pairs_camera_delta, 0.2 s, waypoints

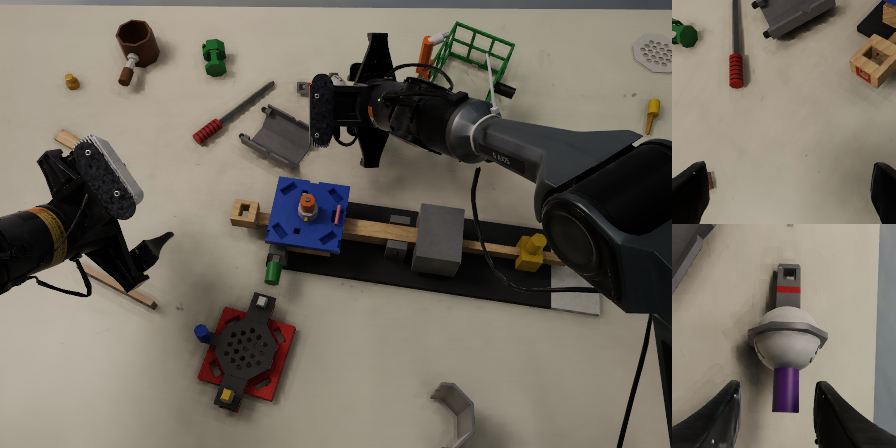R 26 -172 823, -27 -28 92, 5 -96 -28, 41. L -224 -21 689, 36 -24 90, 58 82 -1, 90. Camera 705, 1 -44 -90

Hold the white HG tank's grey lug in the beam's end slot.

R: position x=+0 y=-7 z=+10 rotation rx=+0.1 ry=+0.5 rz=+1.0 grip=-1 | L: position x=+0 y=+0 z=+0 rotation rx=+0.0 ry=+0.0 rz=+0.1 grip=+1
